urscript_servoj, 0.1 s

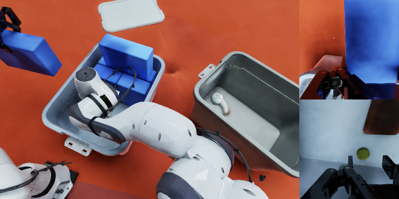R joints 47 59 24 -65 -14 128 -34, 344 337 82, -9 19 -98, -99 -15 6, 52. L joints -22 -26 38 -119 16 97 95, 407 576 429, 1 0 -100, 100 6 1, 71. Camera 135 -38 855, 44 15 -89, 32 -95 0
servoj([0.8158, 1.0237, 0.4223, -1.1413, -0.2365, 2.2366, -0.5867]) # right
rq_move(104) # right
servoj([-0.3851, -0.4622, 0.6641, -2.0716, 0.2791, 1.6864, 1.6608]) # left
rq_move(48) # left

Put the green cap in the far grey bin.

servoj([0.7932, 1.0955, 0.4730, -1.1400, -0.2293, 2.3509, -0.7258]) # right
rq_move(105) # right
rq_move(162) # left
